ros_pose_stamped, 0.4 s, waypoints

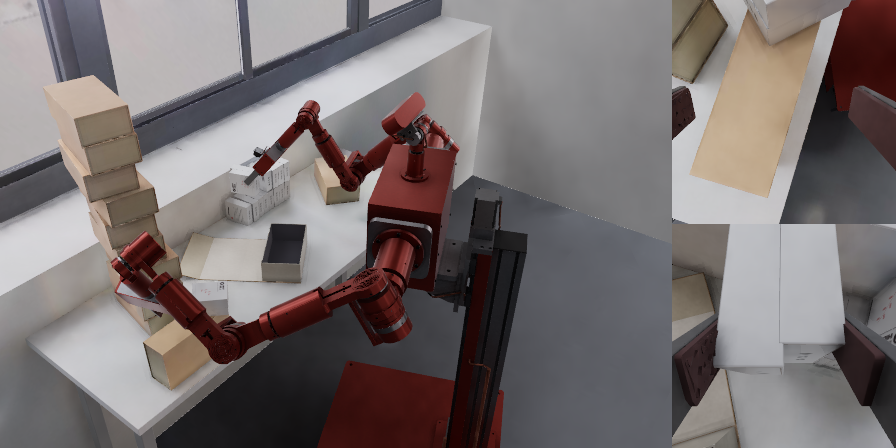R 631 -364 188, 64 -5 -77, -8 -100 0, 52. L 564 321 189, -4 -49 -87, -100 10 0, 94. Base. Head -12 41. Camera -121 1393 1293, 21 -80 -56, -97 -26 0
right_pose: {position: {x: 0.6311, y: -0.3642, z: 0.1882}, orientation: {x: 0.940, y: -0.036, z: 0.339, w: 0.012}}
right_gripper: {position: 0.0523}
left_pose: {position: {x: 0.5643, y: 0.3211, z: 0.1892}, orientation: {x: 0.650, y: -0.716, z: 0.174, w: 0.189}}
left_gripper: {position: 0.0937}
base: {forward: 0.0000, left: 0.0000, turn_left: 0.000}
head: {pan: -0.210, tilt: 0.720}

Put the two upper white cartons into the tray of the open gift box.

right_pose: {position: {x: 0.6233, y: -0.3611, z: 0.1952}, orientation: {x: 0.936, y: 0.086, z: 0.340, w: -0.030}}
right_gripper: {position: 0.0109}
left_pose: {position: {x: 0.5645, y: 0.3209, z: 0.1894}, orientation: {x: 0.649, y: -0.716, z: 0.174, w: 0.189}}
left_gripper: {position: 0.0940}
